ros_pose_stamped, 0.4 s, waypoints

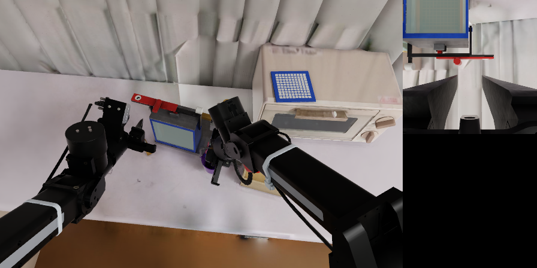R 369 -9 151, 35 29 -89, 93 -22 29, 7. L 395 182 219, 88 -21 -43, 23 97 0, 34. Camera 38 2 822, 48 3 -87, 6 -100 0
right_pose: {position: {x: 0.3686, y: -0.0087, z: 0.1507}, orientation: {x: 0.746, y: 0.625, z: 0.233, w: 0.003}}
right_gripper: {position: 0.0067}
left_pose: {position: {x: 0.3946, y: 0.1824, z: 0.2190}, orientation: {x: 0.099, y: 0.839, z: -0.063, w: 0.532}}
left_gripper: {position: 0.0339}

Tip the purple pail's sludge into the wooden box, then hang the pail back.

right_pose: {position: {x: 0.3708, y: -0.0074, z: 0.1586}, orientation: {x: 0.743, y: 0.624, z: 0.244, w: 0.005}}
right_gripper: {position: 0.0000}
left_pose: {position: {x: 0.3946, y: 0.1824, z: 0.2191}, orientation: {x: 0.099, y: 0.839, z: -0.062, w: 0.532}}
left_gripper: {position: 0.0342}
